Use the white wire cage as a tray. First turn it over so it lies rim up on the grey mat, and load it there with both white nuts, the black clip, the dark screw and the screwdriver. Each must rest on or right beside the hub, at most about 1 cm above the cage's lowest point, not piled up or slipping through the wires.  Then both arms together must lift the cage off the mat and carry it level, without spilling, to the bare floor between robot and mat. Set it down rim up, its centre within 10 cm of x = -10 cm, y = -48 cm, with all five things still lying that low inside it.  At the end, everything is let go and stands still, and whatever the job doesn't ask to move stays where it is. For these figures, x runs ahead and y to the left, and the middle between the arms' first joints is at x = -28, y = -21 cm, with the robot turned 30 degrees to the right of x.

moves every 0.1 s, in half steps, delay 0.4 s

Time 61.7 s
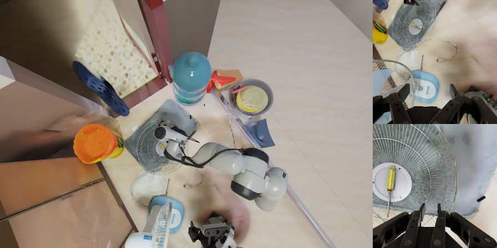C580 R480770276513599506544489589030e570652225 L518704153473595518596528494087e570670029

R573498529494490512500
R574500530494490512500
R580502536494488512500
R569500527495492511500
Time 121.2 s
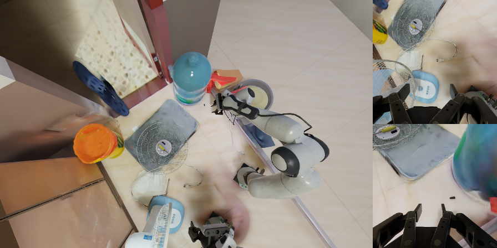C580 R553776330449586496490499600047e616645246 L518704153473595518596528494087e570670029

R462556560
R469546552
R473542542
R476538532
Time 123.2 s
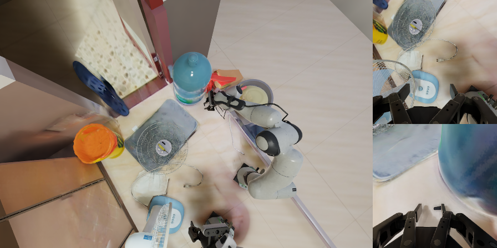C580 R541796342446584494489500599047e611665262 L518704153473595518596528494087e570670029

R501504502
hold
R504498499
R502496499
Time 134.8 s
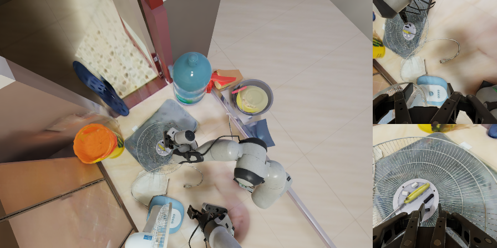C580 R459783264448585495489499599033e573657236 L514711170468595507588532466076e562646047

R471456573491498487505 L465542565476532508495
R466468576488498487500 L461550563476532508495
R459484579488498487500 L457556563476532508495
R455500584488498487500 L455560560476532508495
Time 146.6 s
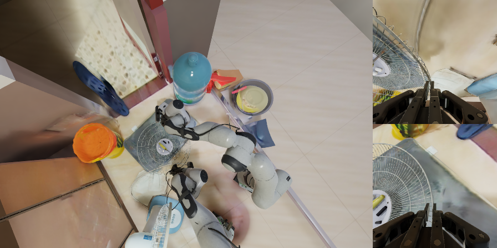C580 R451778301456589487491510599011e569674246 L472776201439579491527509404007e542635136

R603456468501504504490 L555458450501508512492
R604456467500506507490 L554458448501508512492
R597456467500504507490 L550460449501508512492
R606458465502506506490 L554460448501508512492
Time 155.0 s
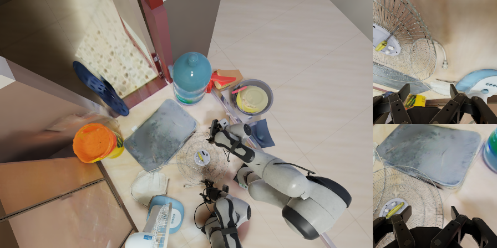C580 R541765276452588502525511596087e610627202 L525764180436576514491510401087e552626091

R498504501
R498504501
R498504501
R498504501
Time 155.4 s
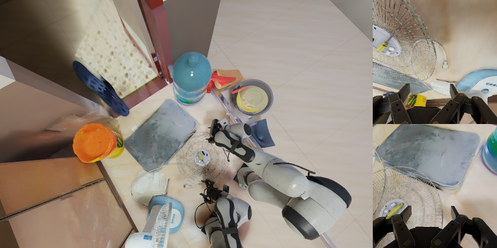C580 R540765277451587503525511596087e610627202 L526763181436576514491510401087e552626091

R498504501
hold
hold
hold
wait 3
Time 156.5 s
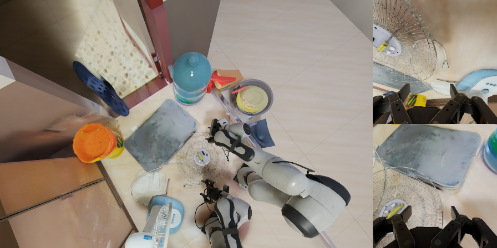C580 R540765277451587502525512596087e610627203 L526763181436576514491511401087e552626091

hold
hold
hold
hold
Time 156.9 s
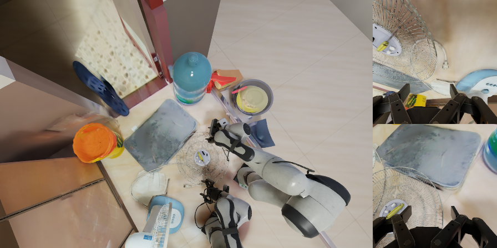C580 R540765277451587502525512596087e610627203 L526763181436576514491511401087e552626091

hold
hold
hold
hold
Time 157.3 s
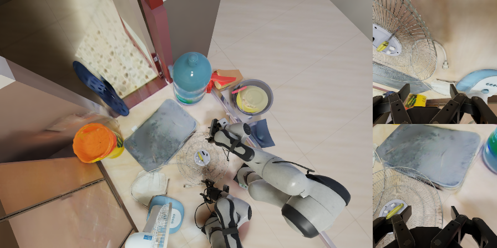C580 R540765277451587502525512596087e610627203 L526763181436576514491511401087e552626091

done
